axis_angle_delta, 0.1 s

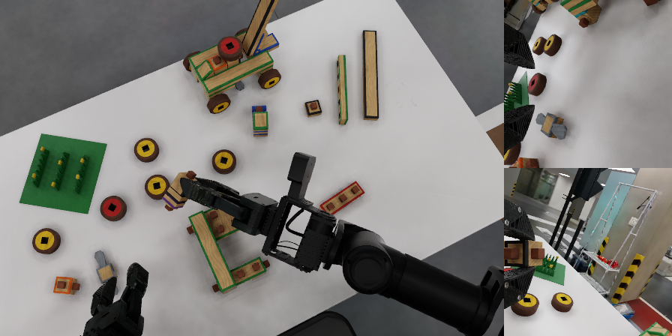R 496 -11 153, 78 59 -21, 11 -47 -88, 31. L 414 168 76, 71 -20 -68, -8 93 -35, 47. Camera 221 -8 1004, 28 -13 -95, -43 -90 0

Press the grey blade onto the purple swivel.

right position: 0.1 0.1 0.1; rotation: -0.19 -0.87 0.45 0.1; gripper: 0.0
left position: -1.1 3.0 -2.0; rotation: 0.99 -0.03 -0.16 15.6; gripper: 4.8
